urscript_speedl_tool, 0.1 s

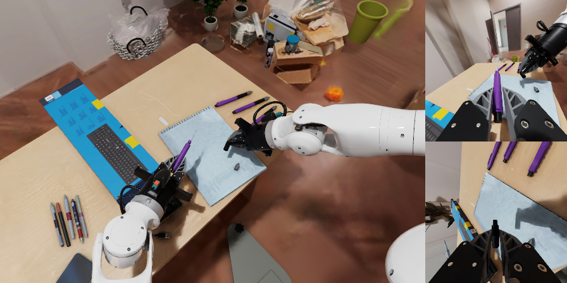R 52 681 415, -64 70 31, 65 71 -27, 13. L -84 632 336, 36 27 89, 90 18 -41, 14. Camera 763, 0 85 53, 100 0 0

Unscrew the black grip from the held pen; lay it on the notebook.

speedl(in_tool([-0.069, 0.185, 0.024, -1.71, -0.02, 0.03]), a=5) # right
rq_move(255) # right
speedl(in_tool([0.000, 0.000, 0.000, 0.00, 0.00, 0.00]), a=5) # left
rq_move(255) # left
